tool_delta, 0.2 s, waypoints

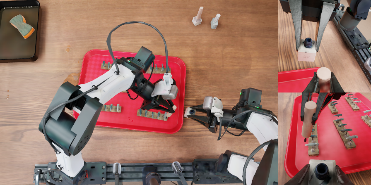R 181 808 173, -88 39 27, 31 6 95, 28. L 102 778 182, 78 43 -46, -35 -32 -88, 13. Camera 891, 0 96 29, 100 0 0

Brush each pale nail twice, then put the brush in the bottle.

R500500500499500499472 L490505505497501497487
